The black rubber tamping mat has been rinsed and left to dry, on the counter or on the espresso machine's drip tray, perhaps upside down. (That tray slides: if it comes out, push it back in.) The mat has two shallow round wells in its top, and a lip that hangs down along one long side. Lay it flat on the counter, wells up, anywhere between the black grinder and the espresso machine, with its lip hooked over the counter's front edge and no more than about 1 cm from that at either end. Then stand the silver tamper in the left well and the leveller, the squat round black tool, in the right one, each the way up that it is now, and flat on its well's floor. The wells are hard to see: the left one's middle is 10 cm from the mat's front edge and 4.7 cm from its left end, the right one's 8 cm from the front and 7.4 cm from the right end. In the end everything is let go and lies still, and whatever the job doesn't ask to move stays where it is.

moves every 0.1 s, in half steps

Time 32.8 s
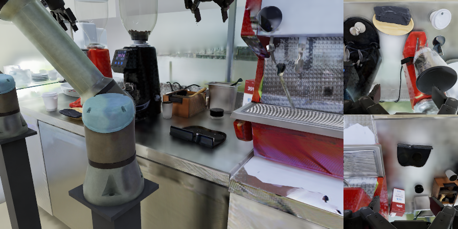C517 R532488451529588538421500561087 L377491569528588539421498561088

L519510482500506503500
L536518464500512503500
L568536431499520508500
L586546415499526508500
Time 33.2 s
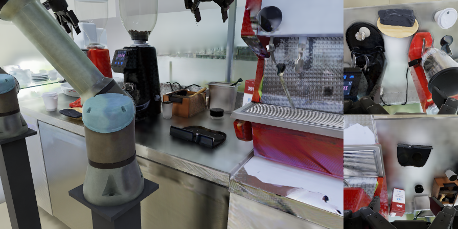C517 R532488451529588538421500561087 L385495561528589536427496568088

L600552401499530511500
L597552404499530511500
L599552402499530511500
L600554404499530511500
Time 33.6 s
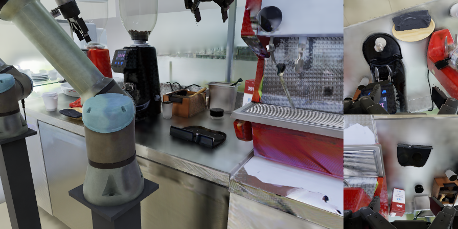C517 R532488451529588538421500561087 L404504543529591530442492581088

L600554404499530511500
L600552404499528511500
L600552401499528511500
L600552401499528511500
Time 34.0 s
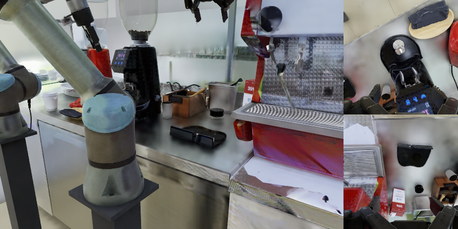C517 R532488451529588538421500561087 L422514526527593524458489590088

L602554403499528511500
L603552407497528510500
L609552412499526508500
L613550417499524508500
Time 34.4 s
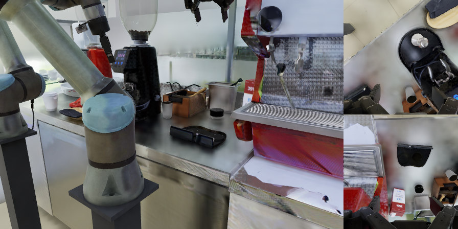C517 R532488451529588538421500561087 L438522511525595519473488596088

L619550425499528511485
L620550429497534512485
L623552437497544515477
L624552438498548517491
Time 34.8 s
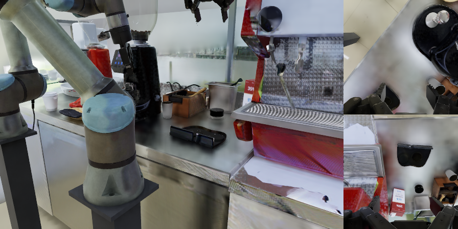C517 R532488451529588538421500561087 L463533496520597512499488599068

L628552443498548517484
L628552446498546517492
L629552450498544517485
L628552453498544517492
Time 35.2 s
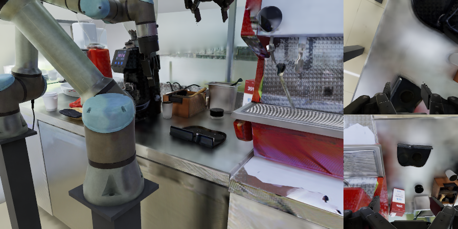C517 R532488451529588538421500561087 L486542486512599506529491595052

L630552452497542515484
L628552453497542515491
L630552452498542517488
L630554455500542516500
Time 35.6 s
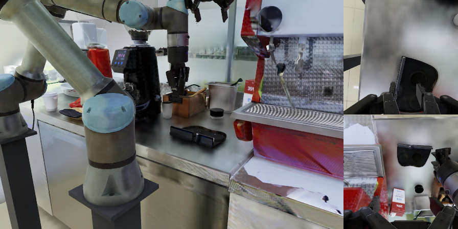C517 R532488451529588538421500561087 L510551478503600503554496584038

L606544463500536513500
L581536470497528510500
L540518484499514506500
L518510494
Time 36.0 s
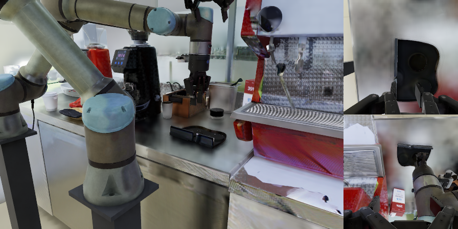C517 R532488451529588538421500561087 L523557473498600502566500575036

hold
hold
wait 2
L495518497
L491538495
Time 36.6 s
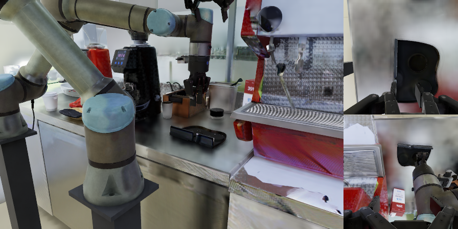C517 R532488451529588538421500561087 L523559473497600502566500575036

L480570490
L475586487
L472598487
L477594487500502500500
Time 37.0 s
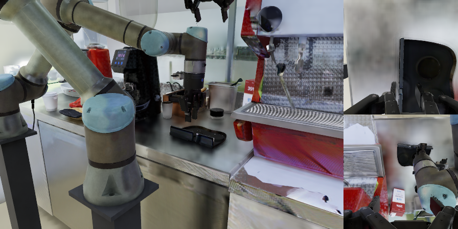C517 R532488451529588538421500561087 L518575471498600502566500575036

L487584493
L492576496
L498554501
L498542501
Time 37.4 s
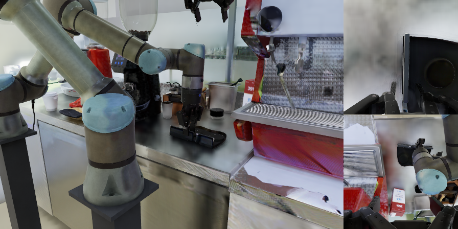C517 R532488451529588538421500561087 L517587470497600503567500574036

L500522500
L500512500
hold
hold
hold
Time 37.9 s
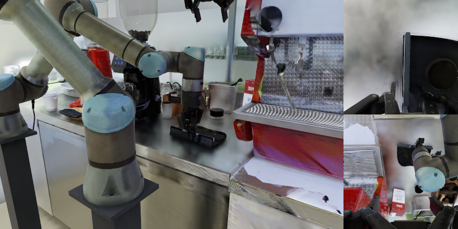C517 R532488451529588538421500561087 L517589470497600503567500574036

L500502500500500500464
L500500500500500500464
L500500500500500500466
L500500500500500500482
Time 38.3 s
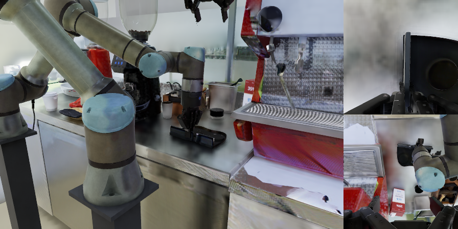C517 R532488451529588538421500561087 L517589470497600503567500574009

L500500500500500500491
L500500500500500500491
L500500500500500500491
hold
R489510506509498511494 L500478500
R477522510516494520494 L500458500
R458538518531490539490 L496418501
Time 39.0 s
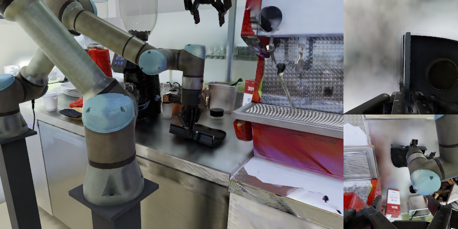C517 R529490453521587545420489559081 L516585470497600503567500574009

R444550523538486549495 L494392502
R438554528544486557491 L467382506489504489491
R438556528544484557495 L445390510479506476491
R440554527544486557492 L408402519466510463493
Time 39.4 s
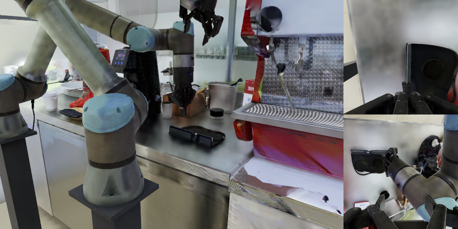C517 R518500457487573567427447543072 L509566471506600494569500573000

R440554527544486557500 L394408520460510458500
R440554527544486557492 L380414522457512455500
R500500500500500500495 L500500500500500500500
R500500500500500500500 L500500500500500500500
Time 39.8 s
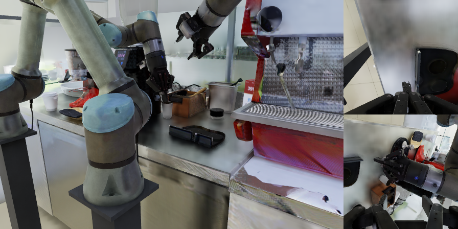C517 R512506460469557576438427529064 L498557473520596479572500570000

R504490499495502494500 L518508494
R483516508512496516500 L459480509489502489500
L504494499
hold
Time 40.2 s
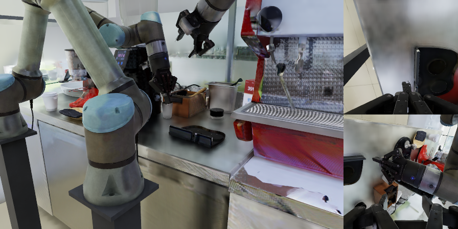C517 R511506461468555577439426528064 L497556474522595477572500570000

hold
hold
R503494495489498493500
R509486488482498486500
R516472482466496473500
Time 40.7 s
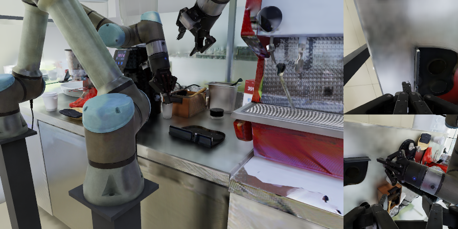C517 R512505459471563572435432533064 L497556474522595477572500570000

R522464476456496466500
R525458473449496461500 L550518502514496515536
R525458473449496461500 L599538504528494529536
R521466478460496468500 L639552503538490539534
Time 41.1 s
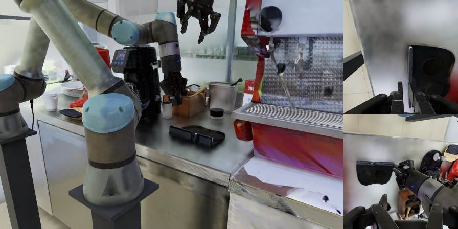C517 R517497455487586549421461547064 L508560474512599488570500571021

R515472483467496475500 L636556505538490539521
R508488491486498488500 L586536503524494524508
R503494498493500495500 L536518500510498510500
L496504501
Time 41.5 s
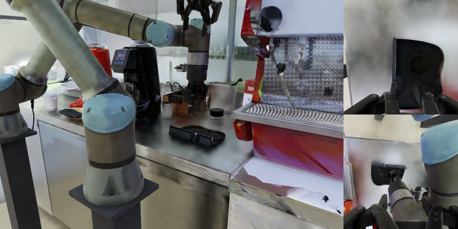C517 R518495453494592539418473550064 L522566474498600502567500574036

hold
hold
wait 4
L492518493
L484536490
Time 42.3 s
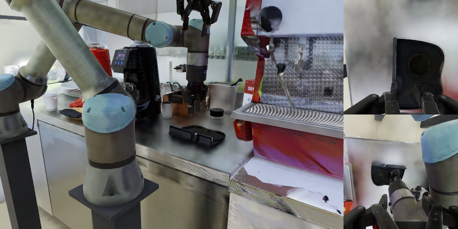C517 R518495453494592539418473550064 L522566474498600502567500574036

L472568481
L469584476
L475586481
L488574491
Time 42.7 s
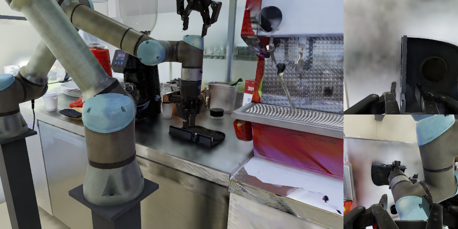C517 R518495453494592539418473550064 L517581471499600502567500574036

L496558498
L497548500
L499528498
L499516498
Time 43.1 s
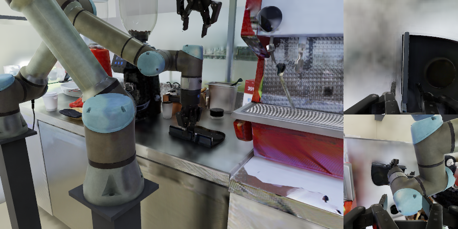C517 R518495453494592539418473550064 L516587471499600502567500574036

L499506498
L499506498
L499506498
L499504498
hold
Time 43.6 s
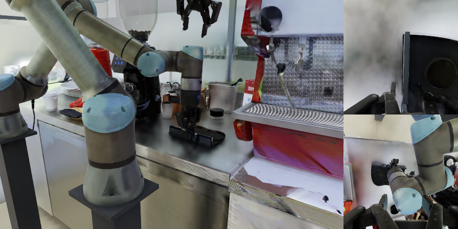C517 R518495453494592539418473550064 L516588471498600502567500574036

hold
L500500500500500500464
L500500500500500500464
L500500500500500500466
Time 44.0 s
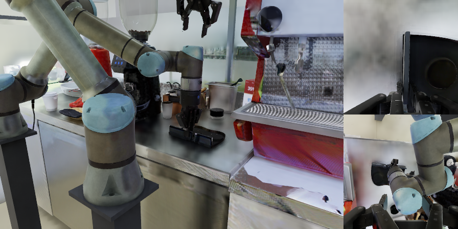C517 R518495453494592539418473550064 L516588471498600502567500574014

L500500500500500500483
L500500500500500500491
L500500500500500500491
L500500500500500500491
hold
L500494500
L500488500
L500478500
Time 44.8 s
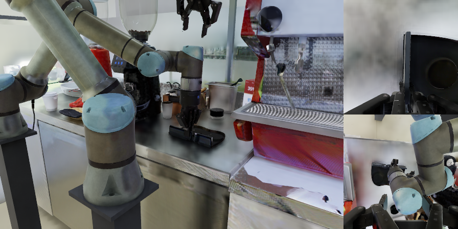C517 R518495453494592539418473550064 L516588471497600502567500574009

L503468500
L504462499
L503462500
L503466500
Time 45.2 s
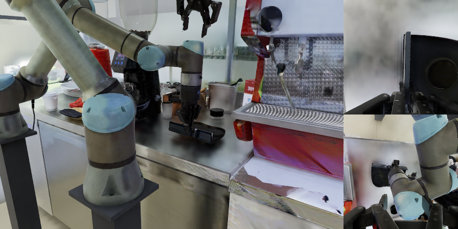C517 R518495453494592539418473550064 L516583471497600502567500574009

L503472500
L504482499
L503486500
L503490500
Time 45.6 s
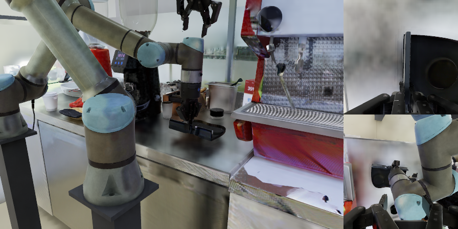C517 R518495453494592539418473550064 L516581471498600502567500574009

L503492500
L503492500
L503492500
L503492500
L500496500
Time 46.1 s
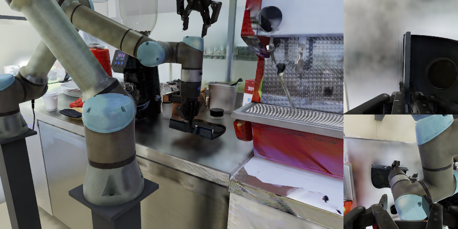C517 R518495453494592539418473550064 L516580471498600502567500574009

hold
hold
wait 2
R491508505507498509500 L500484500
R485516510516498518500 L498468501
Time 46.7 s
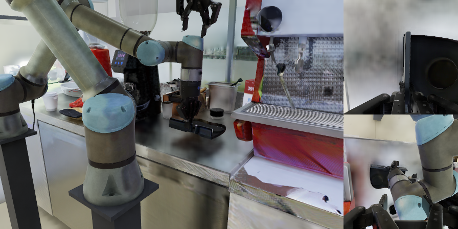C517 R517496453491590542418469549064 L516579471498600502567500574009

R471532518529498533500 L487440503
R463540521535498541500 L477426506
R457546523540496548500 L452422510487504487491
R457544523540496548500 L435432511473508473491
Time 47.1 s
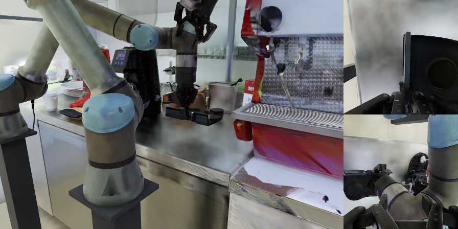C517 R510503457468574559430440537064 L510566472503600498568500573009

R458544525541496549494 L415434515463512463491
R458544525541498549494 L410432515463510463491
R460544524541498549493 L404434517464510464491
R459542522540498548500 L403434515466510463491
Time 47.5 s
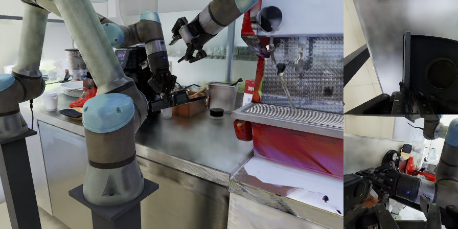C517 R502511462448543574452414517057 L494554475525593474573500568009

R459542522540496548500 L404434517466510463491
R459542522541498546500 L401434516466510463491
R462542522543498548500 L402434518466510466491
R460542524541498549500 L401434516466510466491
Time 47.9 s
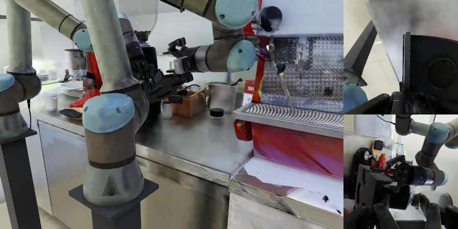C517 R495519466439505579481402491057 L476542478542578453577497564010

R462542522541496549500 L404434517464510464491
R459542522540496548500 L403430515465510461491
R468536517532498538500 L403428515465510461490
R475528514526498530500 L400430515466510463489
